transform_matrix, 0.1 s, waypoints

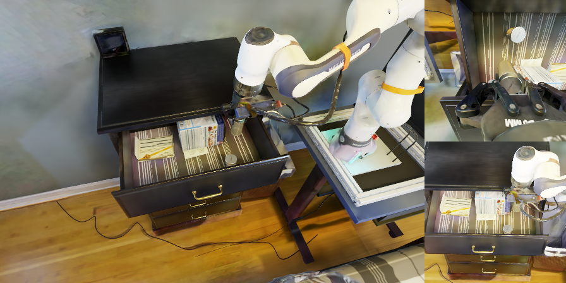R 536 -52 10, 2 -10 -99, 100 0 2, 45. Camera 785 508 658, -16 -59 -79, -97 24 2
matrix: 0.001 1.000 0.017 0.536 0.995 0.001 -0.104 -0.052 -0.104 0.017 -0.994 0.010; gripper: 0.045

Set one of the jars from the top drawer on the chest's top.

matrix: -0.004 1.000 0.002 0.536 0.997 0.004 -0.081 -0.054 -0.081 0.002 -0.997 0.087; gripper: 0.005
